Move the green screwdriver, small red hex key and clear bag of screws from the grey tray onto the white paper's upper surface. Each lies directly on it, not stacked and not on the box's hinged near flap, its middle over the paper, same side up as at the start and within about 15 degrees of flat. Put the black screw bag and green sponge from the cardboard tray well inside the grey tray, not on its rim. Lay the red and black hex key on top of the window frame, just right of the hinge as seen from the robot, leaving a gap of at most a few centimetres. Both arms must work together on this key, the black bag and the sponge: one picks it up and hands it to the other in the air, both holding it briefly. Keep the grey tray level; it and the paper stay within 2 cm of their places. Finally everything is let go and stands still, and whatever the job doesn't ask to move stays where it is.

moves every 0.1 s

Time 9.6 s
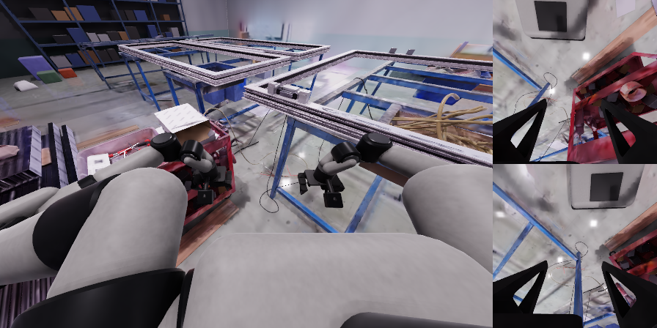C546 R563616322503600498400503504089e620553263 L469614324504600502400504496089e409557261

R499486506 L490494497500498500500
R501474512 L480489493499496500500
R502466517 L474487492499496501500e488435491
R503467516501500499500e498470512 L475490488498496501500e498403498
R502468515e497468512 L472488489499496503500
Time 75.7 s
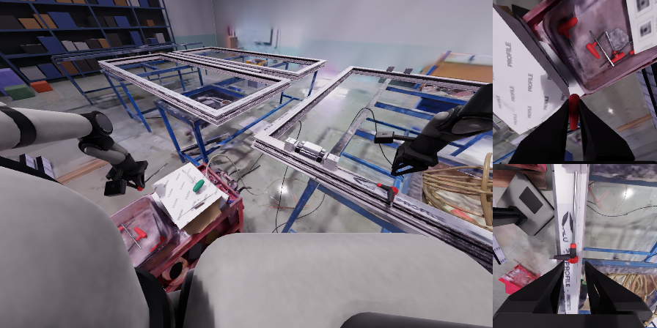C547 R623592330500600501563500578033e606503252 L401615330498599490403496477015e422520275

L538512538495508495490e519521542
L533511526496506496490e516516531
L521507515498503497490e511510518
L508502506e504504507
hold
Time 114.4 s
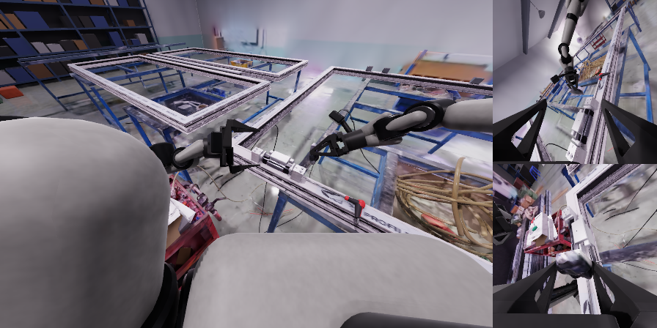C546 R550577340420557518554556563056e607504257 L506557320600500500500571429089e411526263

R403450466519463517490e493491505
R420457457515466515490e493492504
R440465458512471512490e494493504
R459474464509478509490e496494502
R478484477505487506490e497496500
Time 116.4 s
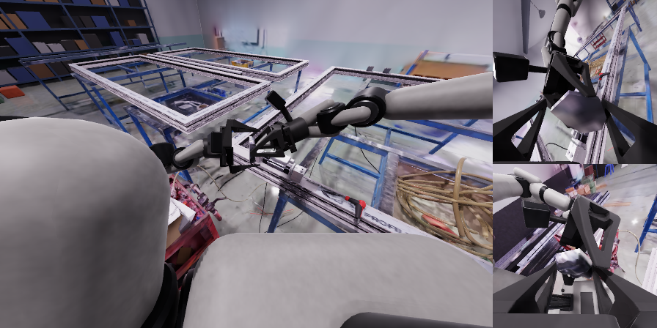C546 R500558318409538482498539592056e600501267 L506557320600500500500571429089e411526263

R502499504
R501499504
R501498503
R500498502
R500498501
R500498501
R500498501
R500498501
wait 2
R500497500e500499500
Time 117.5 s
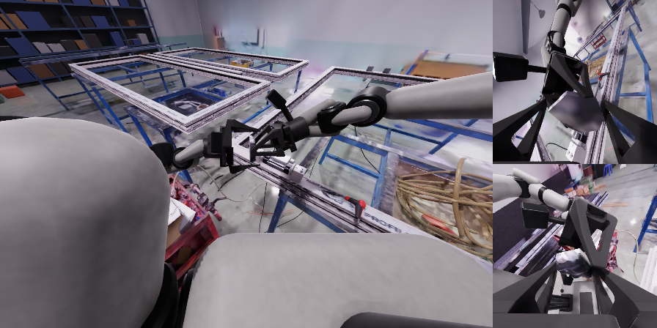C546 R500557319409538483499539592056e600501267 L506557320600500500500571429089e411526263

R500494501e500498499
R500494500e500497499
R500498499e499498499
hold
R500500498
R500500498
R500500498
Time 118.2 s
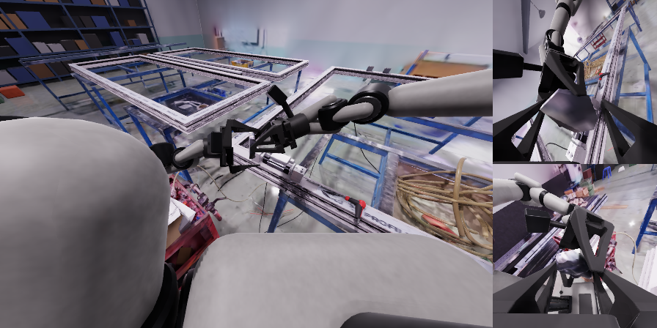C546 R500555320409537484499538593056e600500267 L506557320600500500500571429089e411526263

hold
hold
hold
L500499500500500500460
L500499500500500500460
L501499500500500500460
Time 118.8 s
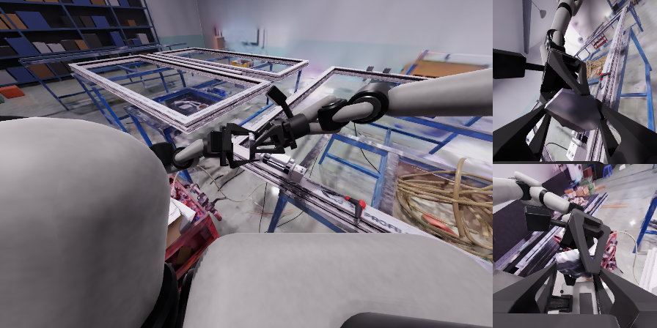C546 R500556319409538483499538592056e600500267 L506557321600500501501571429067e411526263

L501500499500500500460
L501500499500500500460
L500500499500500501460
hold
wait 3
R500499500500500500514
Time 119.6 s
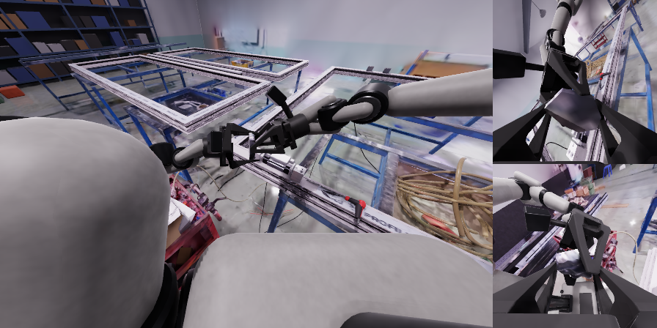C546 R500556319409538483499539592056e600500267 L506557321600500501501571429067e411526263

R500499500500500500514
R500499500500500500512
L500497501
L500497501
L500497500
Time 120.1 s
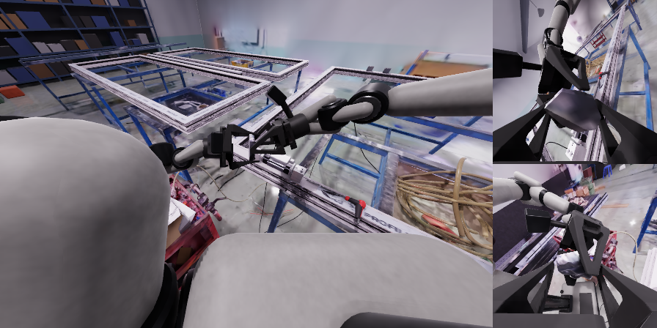C546 R500556319409537483499539592068e600500266 L506557320600501501500571429067e411526262

L500498500
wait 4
R514495503e503498492
R540484508e509494476
R549480509e510493470
R529486507e505495482
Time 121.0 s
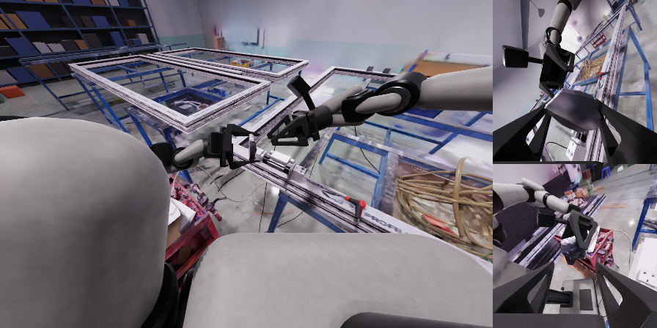C546 R514551323408537485501539592068e603499259 L506557321600501500500571429067e411526262

R506494501
R498498497
R498498497
R498498497
R498498497
R498498498
R498498498
R499499499
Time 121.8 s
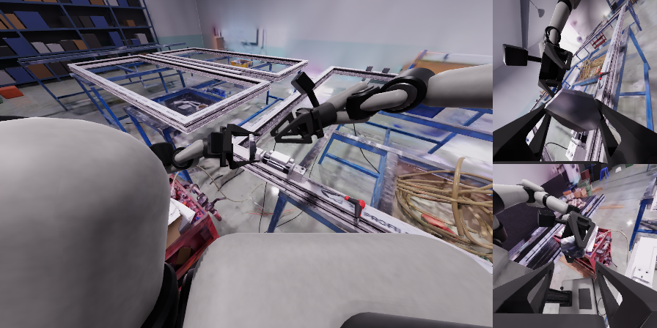C546 R514550323408537485500538592068e603498258 L506557321600501501500571429067e410525262

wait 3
L494504505500498501490e500499500
L476520518501492506490e499496496
L447540533503483514490e498491490
L414557542504476521490e497486483
L384563539504471526490e497483480
L357561527504469530490e499481477
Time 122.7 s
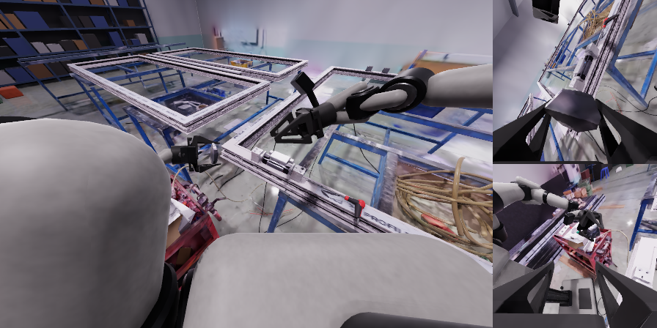C546 R514550323409537485500538592068e603498258 L467580338588529537502576435067e410521256

L339548507504470533490e500479476
L400523498502482520490e501486485
L400513485501484520490e502486485
L381506470502483525490e502485484
L399502475501485521490e502486486
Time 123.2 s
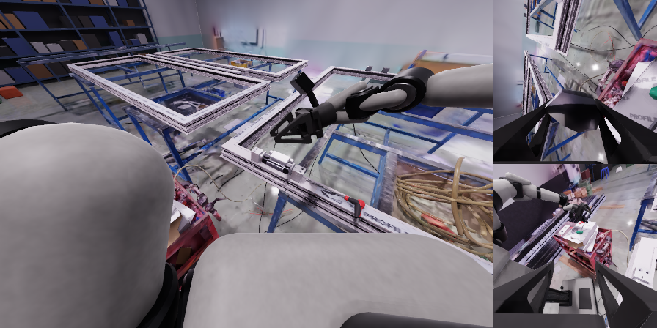C546 R514550323409537485500538592068e603498259 L404592332548559565491577437067e410514248

L407491466500486520490e504485486
L417486462501489519490e504488489
L410482455499488521490e504488488
L440483466499491514490e504490490
L481492488500497505490e502496496
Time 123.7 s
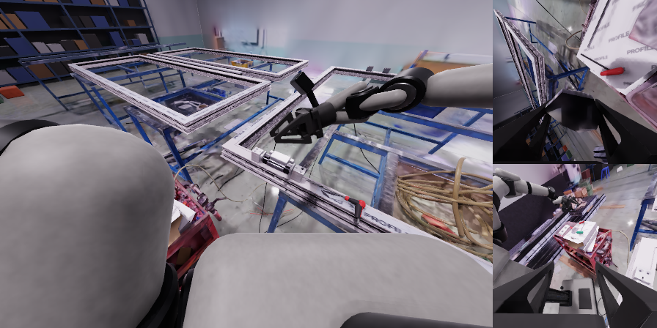C546 R514550323409537484500538592068e603498259 L367585314518568571482573434067e412508242

hold
L503500502
hold
hold
L497509494497500501490e499502503
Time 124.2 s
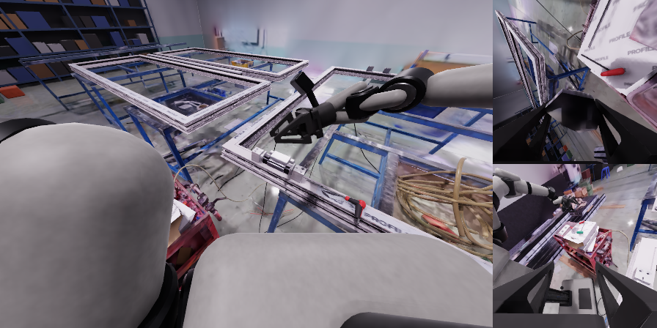C546 R514550323409537485500538592068e603498259 L368586315518568571481573434067e411509243

L487533478491500505490e497508507
L476564455482500511490e494517513
L469588428473501514490e492526516
L470592409470504515490e491532516
L472584398470508515490e491535513
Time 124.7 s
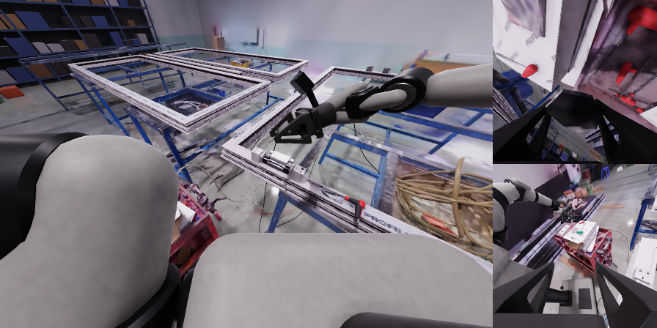C546 R514550323409538484500539592068e603499258 L355620284502592539465537414067e409519248

L479572392470511512490e492536508
Re500498501 L482555398474512510490e493536506
R500502501e501494504 L487539416480511506490e494531505
R501503502e506491508 L492524447488507502490e495523505
Re504484509 L496509480497504500490e495512506
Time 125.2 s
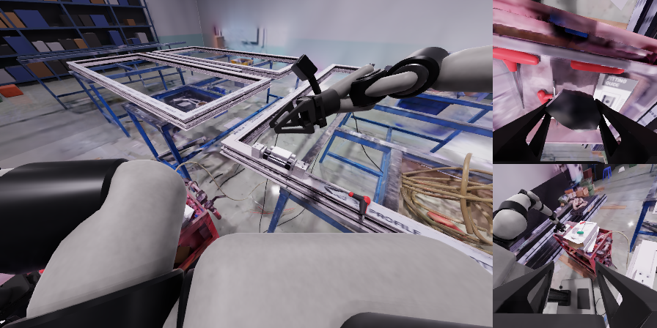C546 R514548322409538483499538592068e603499258 L351639244492600502449498414067e409528248

R502499499e501480506 L498500498502502499490e496503505
R499488502e504483506 L497497500502502499490e497501504
R496487501e506487508 L497497500503502499490e497501504
Re507489508 L498497499502502498490e497502504
R501502499e507489509 L498498499502501498490e497502504
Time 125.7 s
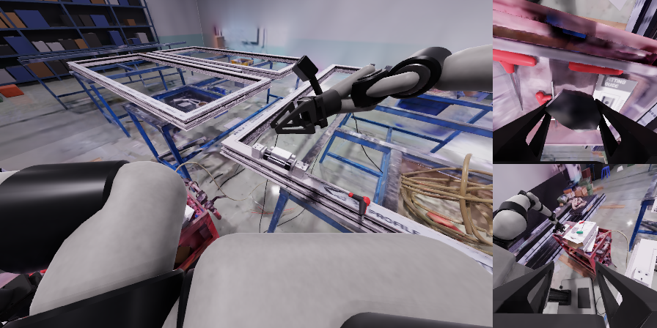C546 R515547323409538484499537593068e602498257 L351640244491600502449497414067e408529248

R501502498e507489509 L499498499502501498490e497502504
Re507489509 L499498499502501498490e497502504
Re507489509 L499498499502501498490e497502504
Re507489509 L499498499502501498490e497502504
Re507489509 L499498499502501498490e497502504
Re507489509 L499498499502501498490e497502504
Re507489509 L499498499502501498490e497502504
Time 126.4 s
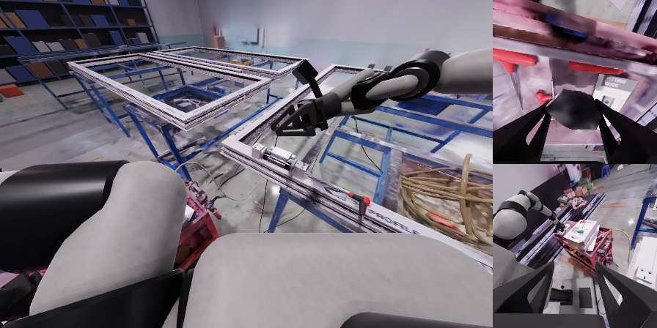C546 R515548322409538484499539592068e602498257 L351640244491600502449497414067e408531248

Re508490509 L499498499502501498490e497502504
Re508490509 L499498499502501498490e497502504
Re508490509 L500498499502501498490e497502504
Re508490509 L500498499502501498490e497502504
L498508503500501500490e499510502
L495531507501502499490e497535507
L500551508502501497490e497556508
Re500498502 L508554498502500495490e500557506
R501504501e501494504 L510536488500500495490e502539504
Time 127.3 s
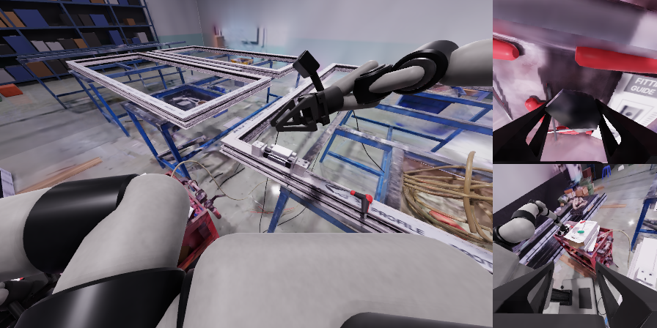C546 R517547323409538484500539592068e604498256 L350652251490599505447499415067e409541251

R502499502e502491504 L507512485499500496490e504518503
R499491502 L501496491e505506505
R499495500 L500498496e505508506
Re500500499 L503498493e506507507
R500503498e500507498 L506501488498500497490e506508508
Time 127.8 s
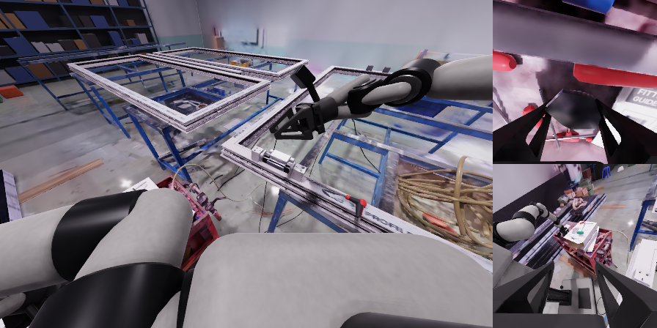C546 R513547322409537484499537593068e602497258 L347656248491600504447499415067e405546249

R500504499e497509496 L501501496e506511509
R502506500e495508494 L500503500e506513509
R501503500e495509494 L499503500e506513509
Re495508494 L499502502e506512510
Re494508494 Le506510510
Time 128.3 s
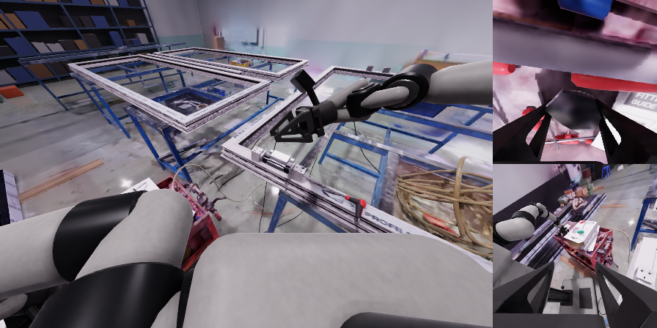C546 R514549322409538484500539592068e602498258 L348657248492600504447499415067e405547249

Re494507494 L500499498e506509510
R499498500e493507494 Le506509510
Re493506494 Le506509510
Re493506493 Le506509510
L500499500500500500515
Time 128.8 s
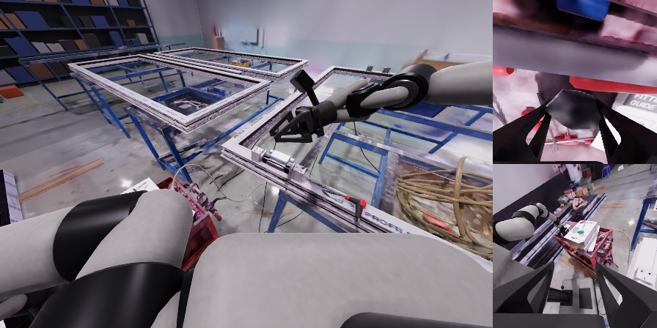C546 R514549322409538484499538592068e602498258 L348657247492600504447499415067e405546249

L500498500500500500515
L500474500500500500514
L500450501
L493456504
R500497500 L489475508503501502500
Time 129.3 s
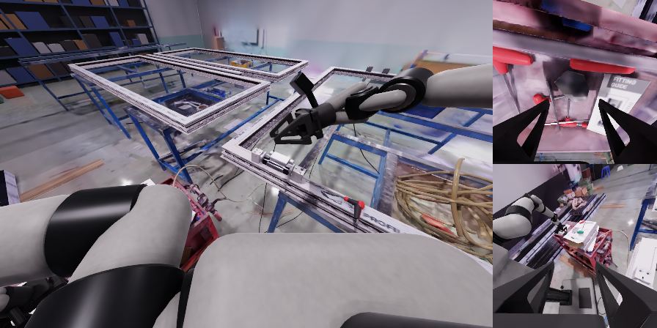C546 R516552326409538484500538593068e605500262 L349648250491600503448497415080e407539253

L499495503
Re500501500 L507503497
Re499506497 L506500496
Re499511495 L501497498
R500503501e499514495 L498499501
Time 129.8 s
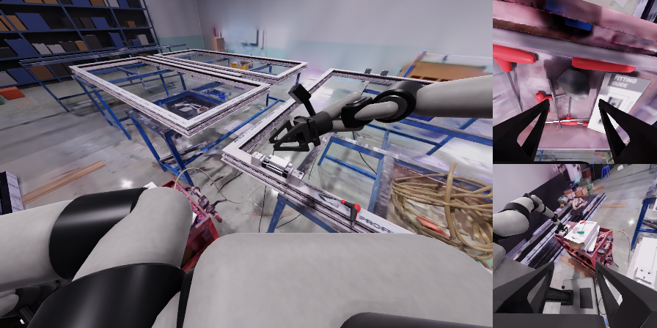C545 R518555327409538483499539592068e607500266 L353652251492600503448498415080e409541254

R500503501e499513495
R500503500e499513494
R500502498e496510493
R502502499e494507492
Re494507492
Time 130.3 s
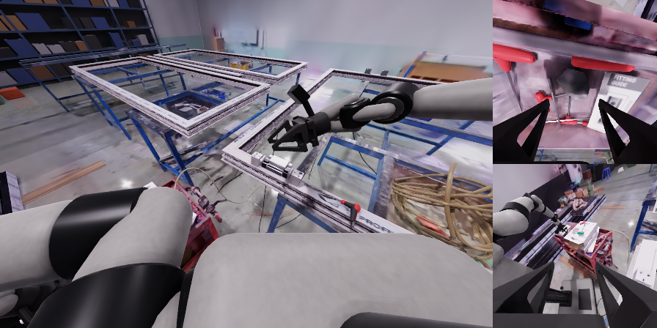C545 R517556327409537483498538593068e608501266 L352652251492600503448498415080e409541254

Re494507493
Re494507493
Re494507493
Re493506493
R499498501e493506493
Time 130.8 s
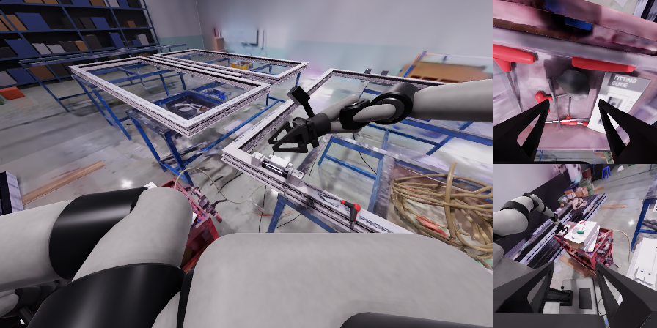C545 R517556327409537483499538592068e608501266 L352652251492600503448498415080e409541254

Re493506493
Re493506493
Re493506493
Re493506493
L502497504501499499500e500497501
L507489516504495496500e500491502
L514477532509489491500e501483504
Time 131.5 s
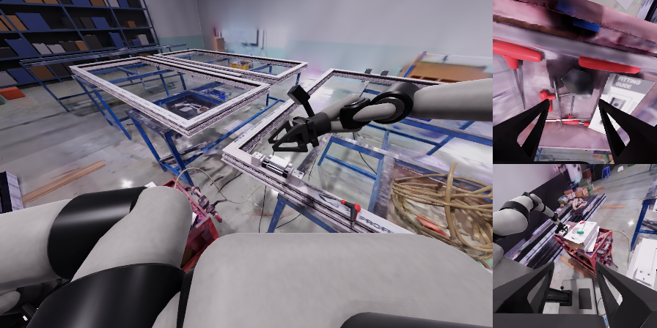C545 R517556327409537483499538592068e608501266 L354650255496600506453503412080e409539254

L519463548513486487500e502474504
L523450558517485483500e503469503
R501497500e500500498 L529437566522484480500e504465500
L528428568525486479500e506466496
R501505499e501502502 L527425569528488479500e505472495
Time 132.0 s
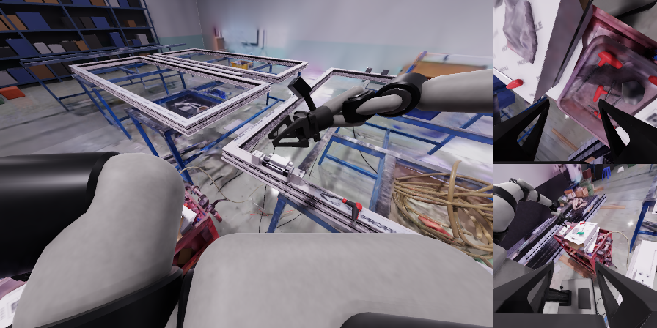C546 R515553325409538484500538593068e605500262 L366618284522589539485543411080e409521252

R502506501e503499506 L528428558527491479500e503475495
Re506493508 L524435542523494481500e501476498
R499496500e504483509 L516446533518495486500e498475504
R501500497e502476509 L511465520511497491500e496475508
R499491500e502475509 L507485505504499496500e495479510
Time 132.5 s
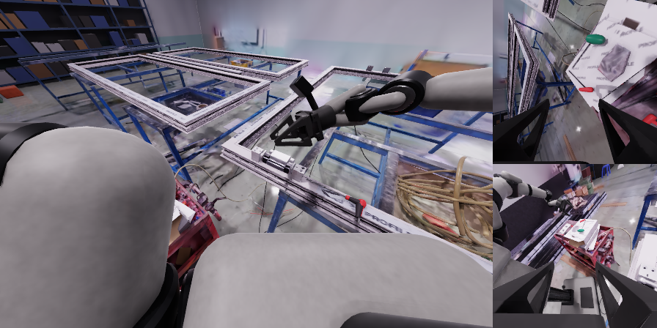C546 R514551322409538483500540592068e604500259 L374587298536565566507569428080e411511243

R499490501e502478508 L504497499e494482511
R500495501e502479509 L502498502e494484513
Re502480510 Le493485513
Re502480510 Le493485513
L509502507501501497500e500501501
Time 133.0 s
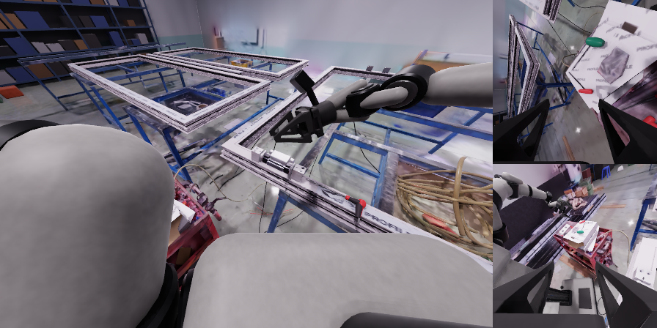C546 R514549323409538484499538592068e604500259 L374587298537565567508569428080e411511243

L531506524503505493500e499504504
L563510546505511486500e498508509
L597507564508517480500e498512516
L624496570509522476500e499512521
L645479563508526474500e502510524
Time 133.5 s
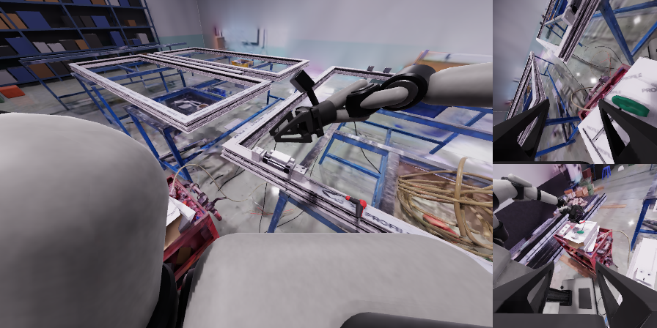C546 R514549322409538484499538592068e604500259 L417588324570541559513574434080e411515250

L656464547507528474500e505507527
L657452523504530476500e508503528
L648446498501530480500e510499528
L629445479500529483500e512496526
L604452467499526487500e512495523
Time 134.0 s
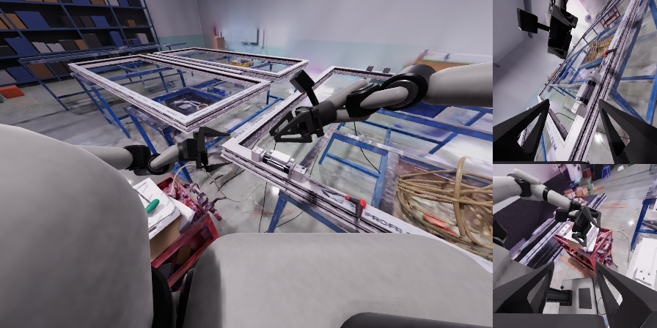C546 R514549322409538484499538592068e604500259 L491563328599505515507572431080e415516263

L574465466498520492500e510495517
L542480476498512496500e507496509
L515493490499505499500e503498504
L502501498
L499502499
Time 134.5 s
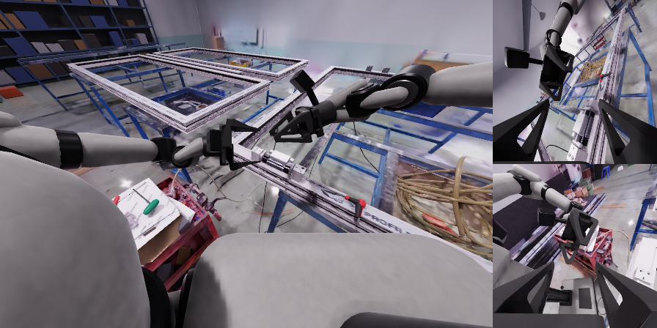C546 R514549322409538484499538592068e604500258 L506555320600499500500571430080e417515267

L499502500
L499502500
L499502500
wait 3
R528521519494513495500e503503496
R599570548480541484500e509508485
R588561540483536486500e508507487
